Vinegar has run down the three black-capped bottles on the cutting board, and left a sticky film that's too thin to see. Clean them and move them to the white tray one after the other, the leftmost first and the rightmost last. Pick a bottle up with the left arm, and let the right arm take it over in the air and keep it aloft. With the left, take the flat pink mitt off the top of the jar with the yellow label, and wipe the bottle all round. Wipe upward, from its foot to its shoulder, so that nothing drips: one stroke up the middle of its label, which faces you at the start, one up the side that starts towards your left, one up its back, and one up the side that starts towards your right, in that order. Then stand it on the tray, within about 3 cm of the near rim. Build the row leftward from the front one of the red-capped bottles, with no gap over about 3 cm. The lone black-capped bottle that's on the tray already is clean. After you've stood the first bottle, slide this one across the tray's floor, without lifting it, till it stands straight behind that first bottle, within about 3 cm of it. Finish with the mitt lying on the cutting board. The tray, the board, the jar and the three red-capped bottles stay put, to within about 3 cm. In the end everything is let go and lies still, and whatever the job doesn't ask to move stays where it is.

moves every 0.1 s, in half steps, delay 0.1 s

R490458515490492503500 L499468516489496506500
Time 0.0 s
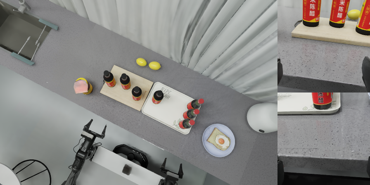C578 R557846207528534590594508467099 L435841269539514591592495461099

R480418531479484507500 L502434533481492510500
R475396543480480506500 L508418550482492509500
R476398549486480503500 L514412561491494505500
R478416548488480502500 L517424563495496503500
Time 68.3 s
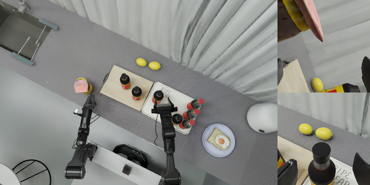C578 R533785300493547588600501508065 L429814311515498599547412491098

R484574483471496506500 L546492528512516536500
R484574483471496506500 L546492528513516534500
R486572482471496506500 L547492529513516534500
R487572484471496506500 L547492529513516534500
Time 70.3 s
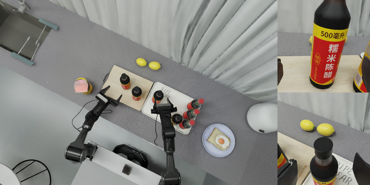C578 R533788300492550586600503508065 L465822320561514578579497439098

R491554487479498502500 L510494519503498501500
R491552487479498502500 L508492519503498496500
R493552488479498502500 L502490517501496493500
R493552488479498502500 L498488517500494491500
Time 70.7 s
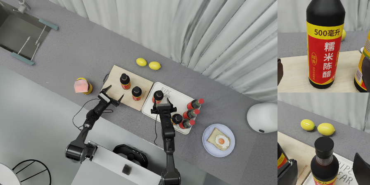C578 R533788300492550586600503508065 L466824321562516577577502437098

R493550488479498502500 L497486515501492488500
R493552488479498502500 L495486516501492488500
R493552488479498502500 L495486516498492488500
R493552488479498502500 L493486517497492486500
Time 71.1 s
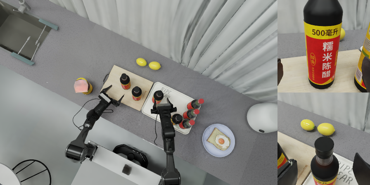C578 R533788300492550586600503508065 L467823321563516576577504436098

R493552488479498502500 L493486517497492486500
R493550488479498502500 L493486517497492486500
R494546489480498501500 L493486517497492486500
R495534491485498501500 L493486517497490486500
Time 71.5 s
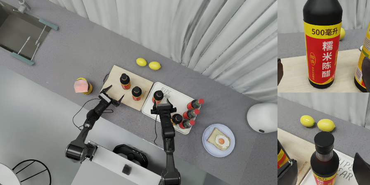C578 R533791299492554584600503508065 L467824320563516576576505436098

R496526493489498501500 L493484517497490486500
R495522494492498502500 L493486517497492486500
R495522494492498502500 L493484517499492485500
R496520493492498502500 L493484517499490485500
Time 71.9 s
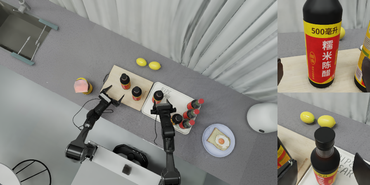C578 R532793299491556583600504508065 L467824320563517576577505436098

R497516495494498501500 L493482517499492485500
R497514495494498501500 L493484517499492485500
R495514494494498501500 L493484517498492483500
R495514494494498501500 L493484517499492485500
R495514496494498501500 L493482517499492485500
R497514495494498501500 L493482517499492485500
R497514495494498501500 L493482517499492485500
R495514494494498501500 L493482517499492485500
R495514494494498501500 L493482517499492485500
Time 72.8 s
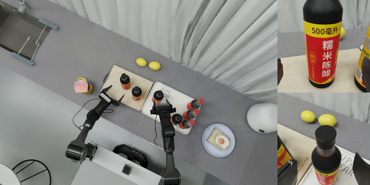C578 R532793299491556582600504508065 L467824321563516576577504436098

R495514494494498501500 L492484515497492486500
R497514495494498501500 L492488511499494489500
R497514495494498501500 L495492507498496492500
R495514496493498499500 L497494504499496494500
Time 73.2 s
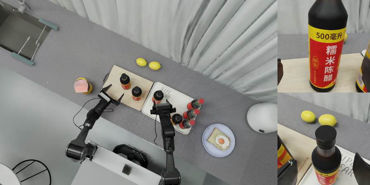C578 R532793299491556582600504508065 L466823322561514578578501438098

R495514494493498499500 L497494504
R497514495494498501500 L497496504
R497512495494498501500
R497512495494498501500
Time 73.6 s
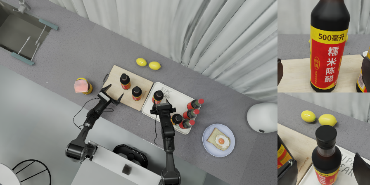C578 R532793299491556582600504508065 L466822323561514578579500439098

R496512493493498499500
R495508521501500497500
R496502548509500495500
R498508560511500494500
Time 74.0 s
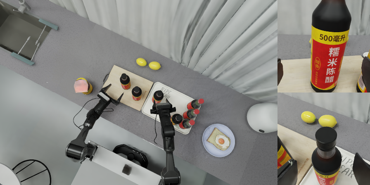C578 R532793302491554584600504508065 L466822323560513579580498439098

R495514559507500496500
R496516545504500498491
R496512531502500499491
R499502514502500499495
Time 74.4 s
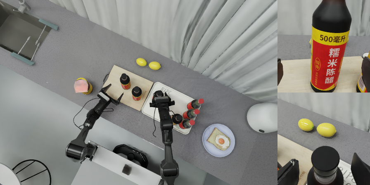C578 R531797312492552585600502508057 L466822323560513579579498439098

R498494505
R499490498502500499460
R500490496501500497460
R499490494499500498460
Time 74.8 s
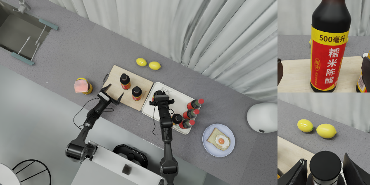C578 R531797313492551586600502508036 L466822323560513579579498439098

R499492494499498498470
R499492494499498498470
R499490494500500500470
R501492488
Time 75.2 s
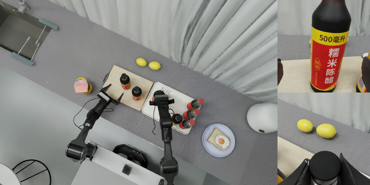C578 R531797313492551585600502508031 L466822323560513579579498439098

R502492487
R512494471499502498490
R521496458
R528500442497504499490
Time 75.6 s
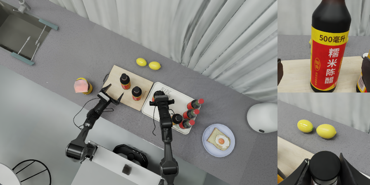C578 R532797311492550586600502508031 L466822323560513579579498439098

R539502432495506498490
R542504433495506498490
R541504436495506498490
R528504454495504498490
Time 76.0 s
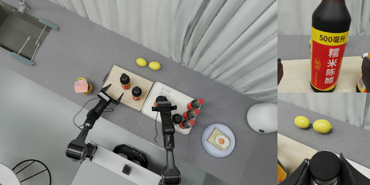C578 R536797302494550586600503505031 L466822323560513579579498439098

R514504470
R506504486
R503502494495500498490
R502502495485498497522
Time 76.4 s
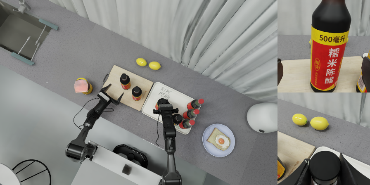C578 R537797300495551586600503504031 L466822323560513579579498439098

R499502494476498497522
R501504488467498497517
R501512486461498495500
R501520484466500495500
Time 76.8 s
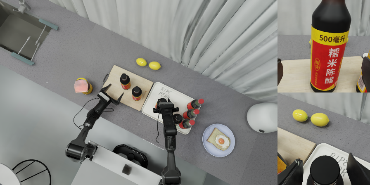C578 R537795301495560580600503505051 L466822323560513579579498439098

R502522483471500497500
R506520486482500496500
R507514487487498498500
R505512488492500497460
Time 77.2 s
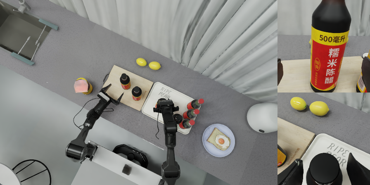C578 R537796300495567574600502505051 L466822323560513579579498439098

R505512488493500499460
R522514486491504500464
R541516483491508500469
R561516479491514500470
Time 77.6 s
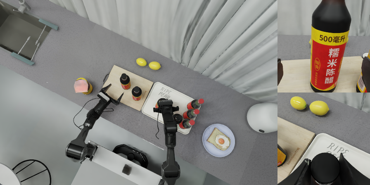C578 R538796300495567574600503504031 L466822323560513579579498439098

R579518474492516497470
R589518471491518496490
R595518470489516492490
R597520469489516492490
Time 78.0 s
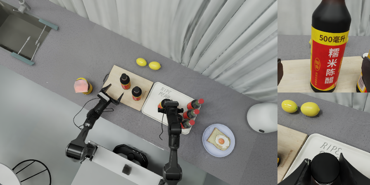C578 R548796298500566575600506495031 L466822323560513579579498439098

R597520469489516492490
R594520469489516492490
R591520470489516492490
R582518471487514493490
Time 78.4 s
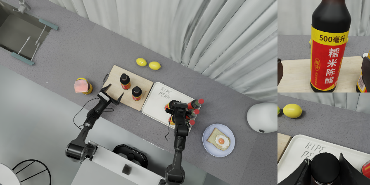C578 R560796296507566575599506486031 L466822323560513579579498439098

R575518472487512493490
R565518473487510493490
R555518476489508492490
R533518481488504495490
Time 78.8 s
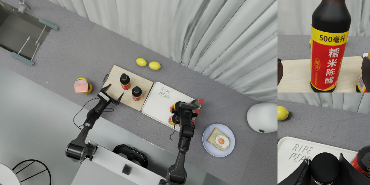C578 R568796295511566574598506480031 L466822323560513579579498439098

R516518483488500495490
R508518485490498494528
R504518486489496492528
R501508484492496493522
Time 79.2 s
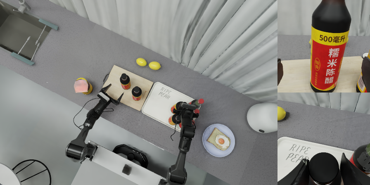C578 R569797295512567573598504480054 L466822323560513579579498439098

R493496483497496495500
R491472475506498495500
R492448468512498493500
R478432455517496493500
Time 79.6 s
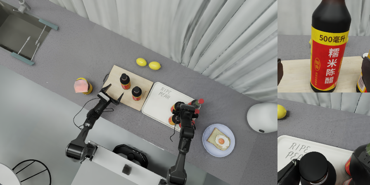C578 R568793293512564576598503481057 L466822323560513579579498439098

R464430444517492493500
R451442442513488495500
R443456444509486495500
R445470452505486497500
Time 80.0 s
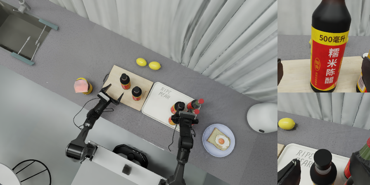C578 R562780284511554583599501486057 L466822323560513579579498439098

R461488469502490499500
R466496475500492500522
R470500477500492500522
R471502479498492501511
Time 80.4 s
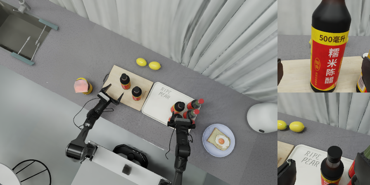C578 R556775278508550586600501490078 L466822323560513579579498439098

R474502484498492501500
R478506489498492501500
R480510492496494502500
R481512494496494500500
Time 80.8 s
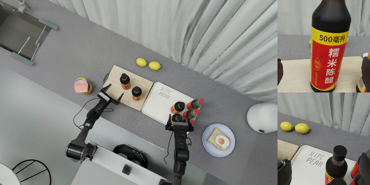C578 R553772275506548588600500493079 L466822323560513579579498439098

R482514496496494500500
R484514495496494500500
R485516497496496502500
R488518499495496503500
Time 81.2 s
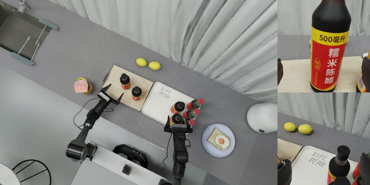C578 R551770273504546589600500495079 L466822323560513579579498439098

R493520504494498501500
R495522507494498501500
R497524506494498501500
R497524506492498502500
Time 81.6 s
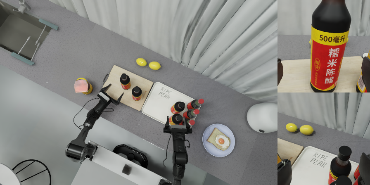C578 R550770272504546589600500496079 L466822323560513579579498439098

R497524506492498502500
R497522506492498502500
R497522506492498502500
R497522506492498502500
R497522506492498502500
R495522507492498502500
R497522506494498501500
R499520507
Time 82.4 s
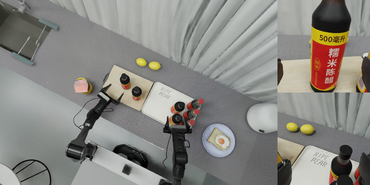C578 R550770272503546589600501496079 L466822323560513579579498439098

R499518507
R499518507
R499518507
R499516507
R499516507
R499518507
R499518507
R499516507
R499516507
R515536524487504500500
R533552541477508499500
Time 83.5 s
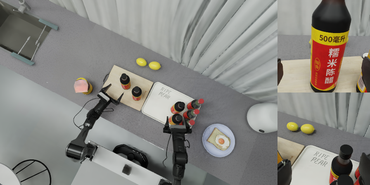C578 R550771273503547588600501496079 L466822323560513579579498439098

R545566551470510498500
R555572553468512499500
R558570551470514500500
R557562544473514501500
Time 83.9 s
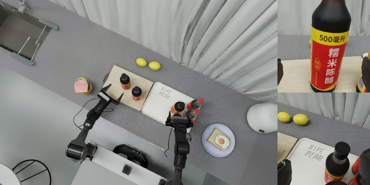C578 R556781282507559580600500492079 L466822323560513579579498439098

R548564545478514505478
R541566544482512505478
R528548528488508504490
R519538519492506502500
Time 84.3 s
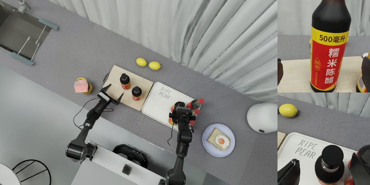C578 R562792291509567573599501487058 L466822323560513579579498439098

R514528518
R512518514500504500495
R510512511502502499495
R508504503
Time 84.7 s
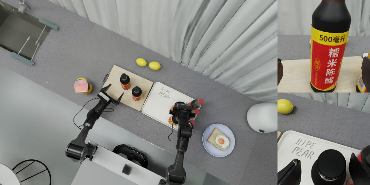C578 R563796294509568573599502486054 L466822323560513579579498439098

R507502496
R508502494497502499460
R508502494497502499460
R511502492497504499461
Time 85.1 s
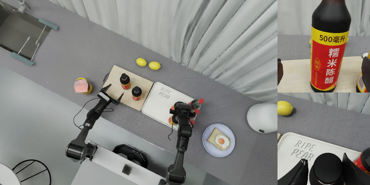C578 R564796295509568573599502486031 L466822323560513579579498439098

R515500490497504499469
R527500488497506499470
R539500484497510499470
R549498481498510496490
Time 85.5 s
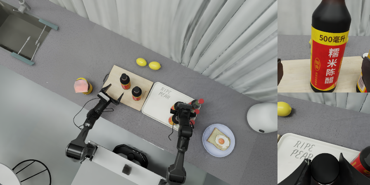C578 R565796295510568573598504483031 L466822323560513579579498439098

R554498478497510495490
R560498477496512493490
R563498474495512491490
R549498477495508491490
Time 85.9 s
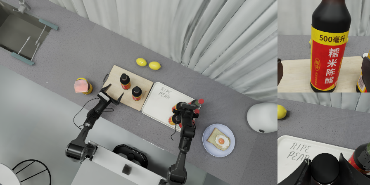C578 R570796294512568573598506479031 L466822323560513579579498439098

R534498480495504491490
R514498484495500491490
R501500488495498491490
R492498489495496491524
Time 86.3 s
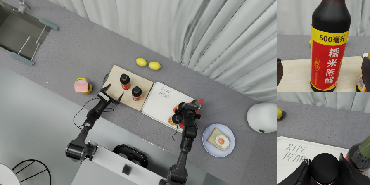C578 R571796294513568573597506478031 L466822323560513579579498439098

R484498490498494492524
R483480484503494494518
R483460480510496493500
R481432469519496492500
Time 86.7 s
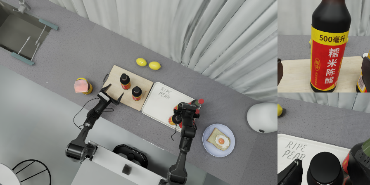C578 R570796293513567573598503480053 L466822323560513579579498439098

R479416459525496491500
R463414443523492492500
R444418432521488493500
R435430432515486494500
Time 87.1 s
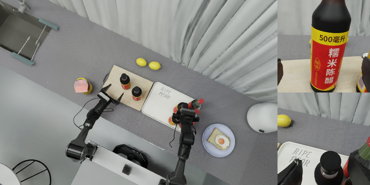C578 R564783286512557581599502484053 L466822323560513579579498439098

R435442437513486495500
R441454443512486498500
R443460447512484498527
R442460449515484499527
